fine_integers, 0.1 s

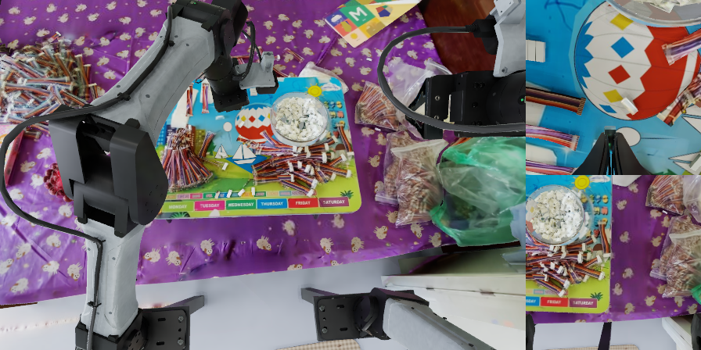R 278 -274 301, 46 2 -89, 1 -100 -1, 98. L 457 13 70, 9 -19 -98, -98 -17 -6, 6. Camera 91 -6 612, 33 -5 -94, -6 -100 3
27812,-27437,30107,-30356,-103,-7476,9820,45658,1342,6978,23207,-19689,2954,556

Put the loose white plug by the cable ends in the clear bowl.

27811,-27434,30110,-30355,-105,-7477,9820,45485,-6579,9307,24811,-17207,5639,158
